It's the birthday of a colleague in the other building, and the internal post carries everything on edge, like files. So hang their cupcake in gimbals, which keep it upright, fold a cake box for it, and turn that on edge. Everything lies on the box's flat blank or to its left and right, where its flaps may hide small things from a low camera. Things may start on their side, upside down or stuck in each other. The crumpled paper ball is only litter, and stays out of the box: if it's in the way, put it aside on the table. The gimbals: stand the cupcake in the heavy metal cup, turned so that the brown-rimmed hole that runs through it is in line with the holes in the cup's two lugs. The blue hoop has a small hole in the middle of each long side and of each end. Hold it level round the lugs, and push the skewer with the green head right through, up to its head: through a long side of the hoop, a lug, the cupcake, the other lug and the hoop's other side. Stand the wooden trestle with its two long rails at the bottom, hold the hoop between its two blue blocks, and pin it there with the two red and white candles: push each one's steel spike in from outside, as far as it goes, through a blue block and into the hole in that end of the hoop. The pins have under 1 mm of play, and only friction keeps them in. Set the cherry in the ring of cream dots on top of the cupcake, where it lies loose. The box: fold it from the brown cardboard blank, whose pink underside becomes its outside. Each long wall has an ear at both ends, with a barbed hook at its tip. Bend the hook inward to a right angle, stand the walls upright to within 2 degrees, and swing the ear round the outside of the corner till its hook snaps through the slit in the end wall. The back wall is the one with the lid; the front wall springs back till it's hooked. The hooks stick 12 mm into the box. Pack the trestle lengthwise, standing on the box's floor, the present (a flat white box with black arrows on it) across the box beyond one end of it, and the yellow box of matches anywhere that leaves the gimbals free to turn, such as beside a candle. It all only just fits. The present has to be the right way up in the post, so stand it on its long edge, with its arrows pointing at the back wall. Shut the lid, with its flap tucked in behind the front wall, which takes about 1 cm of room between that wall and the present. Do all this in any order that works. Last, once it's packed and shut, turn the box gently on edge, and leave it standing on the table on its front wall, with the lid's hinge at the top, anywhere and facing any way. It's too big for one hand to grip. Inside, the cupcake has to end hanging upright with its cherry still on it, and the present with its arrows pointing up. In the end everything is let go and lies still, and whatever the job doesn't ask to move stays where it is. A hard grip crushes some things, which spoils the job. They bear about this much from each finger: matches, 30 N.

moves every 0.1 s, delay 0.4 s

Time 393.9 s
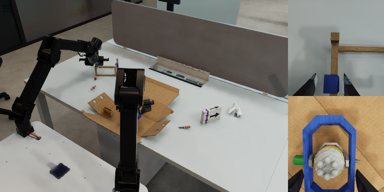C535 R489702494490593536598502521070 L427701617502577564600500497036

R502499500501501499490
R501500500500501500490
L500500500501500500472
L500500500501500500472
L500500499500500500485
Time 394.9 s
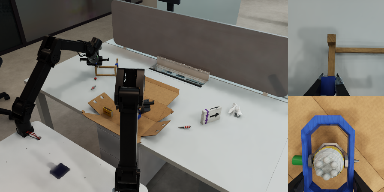C535 R489702494491593537598502520060 L428701618504576565600499495017

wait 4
R500488500
R500477499
R500469499
R499465500
R503466497502496500490
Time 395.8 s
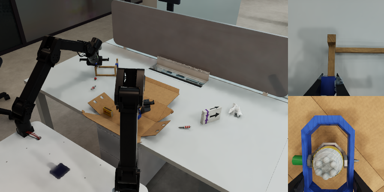C535 R489702494491593536598502519060 L428701618504576565600499495017

R507469492501493500490
R513477487501488500490
R516483483501484501490
R518488481501481501490
R517491480501479501490
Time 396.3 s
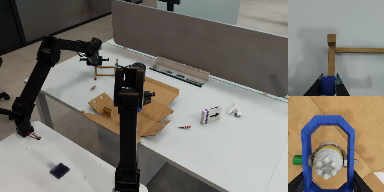C535 R490689493492593535598501521060 L428701618504576565600499495017

R517492481502479501490
R517492481502479501490
R517492481502478501490
R516491481502478501490
R507493488502485502490
